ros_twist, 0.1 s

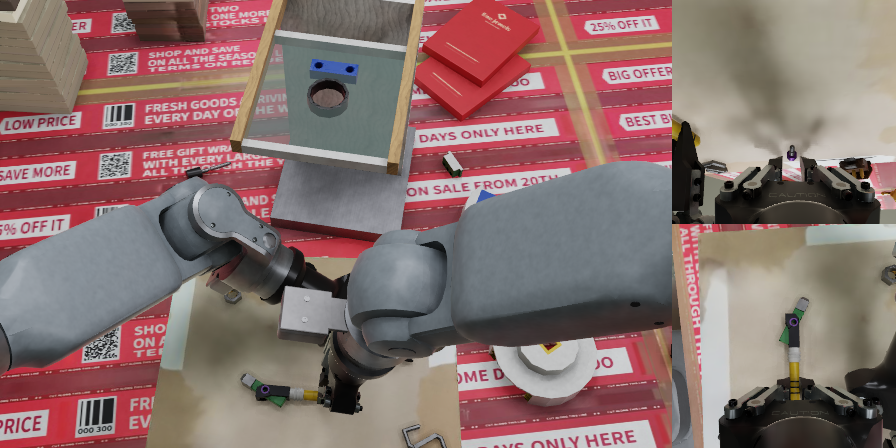R 390 11 11, 6 24 -97, 98 -21 1, 11. L 436 -96 9, -35 -76 -55, 91 -42 0, 20. Camera 126 24 840, 51 -6 -86, -11 -99 0

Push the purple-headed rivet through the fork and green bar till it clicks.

right_twist: {linear: {x: 0.000, y: 0.000, z: 0.000}, angular: {x: 0.00, y: 0.00, z: 0.00}}
right_gripper: {position: 0.000}
left_twist: {linear: {x: 0.000, y: 0.000, z: 0.000}, angular: {x: -0.05, y: 0.06, z: 0.03}}
left_gripper: {position: 0.000}
